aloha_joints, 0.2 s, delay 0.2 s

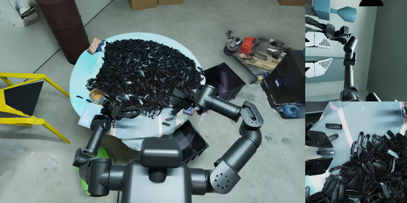R joints -102 -49 107 -101 -67 46 32, 508 -125 79, 12 40 -91, 96 -28 0, 25. L joints -20 33 -19 -80 60 1 -88, 410 120 211, -12 -91 40, -99 16 7, 25. Camera -117 29 1174, 53 0 -85, 3 -100 2
[-0.357, 0.580, -0.331, -1.404, 1.043, 0.013, -1.542, 0.23, -1.781, -0.861, 1.876, -1.768, -1.162, 0.805, 0.553, 0.24]

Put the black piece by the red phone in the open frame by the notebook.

[-0.357, 0.580, -0.331, -1.404, 1.043, 0.013, -1.542, 0.24, -1.799, -0.862, 1.869, -1.772, -1.168, 0.818, 0.562, 0.24]
